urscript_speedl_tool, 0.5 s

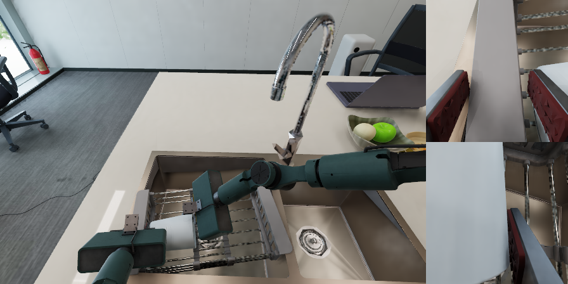R -73 539 281, -62 78 7, -18 -22 96, 13. L -194 512 239, -18 68 71, 98 13 12, 41. Base. Camera 528, 0 67 74, 100 0 0

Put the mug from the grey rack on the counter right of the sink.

speedl(in_tool([-0.005, 0.008, -0.004, -0.01, 0.00, 0.02]), a=5) # right
rq_move(255) # right
speedl(in_tool([0.000, 0.000, 0.000, 0.00, 0.00, 0.00]), a=5) # left
rq_move(255) # left
set_base([0.000, 0.000, 0.000])
